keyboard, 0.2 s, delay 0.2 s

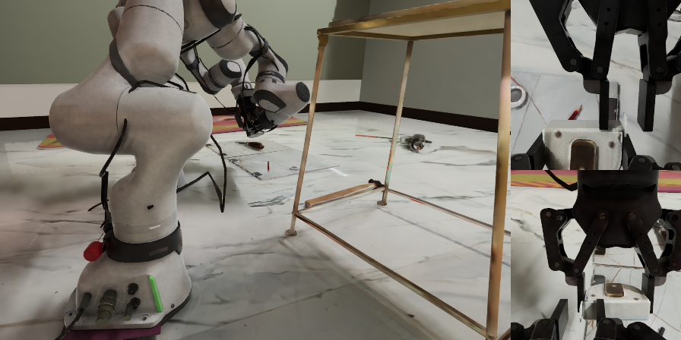R -9 241 1268, -47 50 73, 84 0 54, 29. L 1 262 1307, 28 86 -43, -84 0 -54, 65. Camera 431, 0 31 95, 100 0 0

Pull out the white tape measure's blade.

R> a2 s1 x29 L> a1 x40
